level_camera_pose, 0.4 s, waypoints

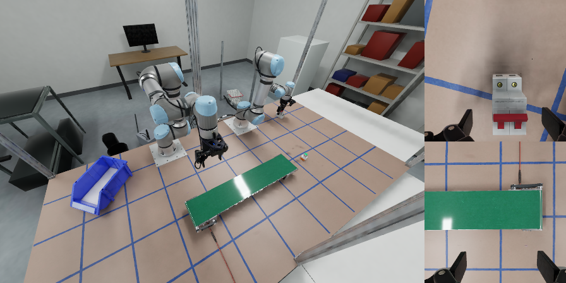R -3 594 455, 6 99 -10, -88 1 -47, 88. L 696 908 1337, -1 100 0, -70 -1 -71, 88. Camera 953, 0 70 71, 100 0 0
R499649364506599490412501453088 L674727584499600500430499429088

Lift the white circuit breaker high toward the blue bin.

R499649364524596486429508430088 L674727584500600500430500429036
